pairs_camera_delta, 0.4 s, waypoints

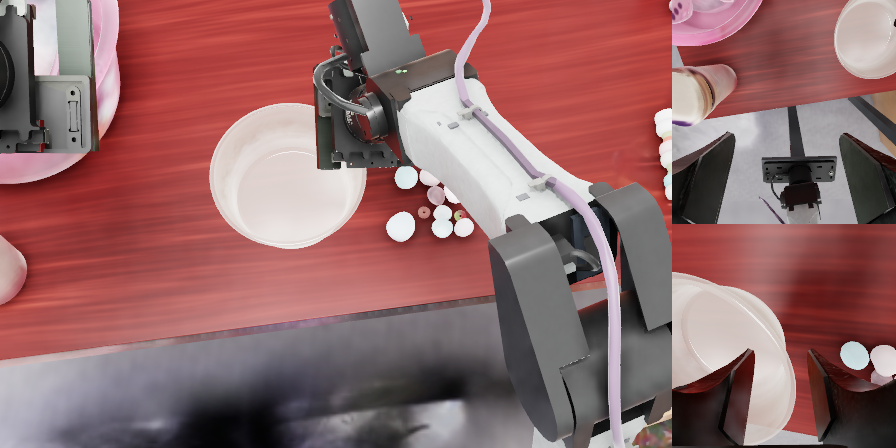R 14 -72 890, -24 -4 97, 97 -5 23, 44. L -226 -70 626, 4 -12 99, 100 1 -4, 87. Camera 860, -2 -36 -93

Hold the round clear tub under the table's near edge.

R: position x=+2 y=+7 z=+0 rotation rx=-0.4 ry=+0.6 rz=-0.2 grip=-1
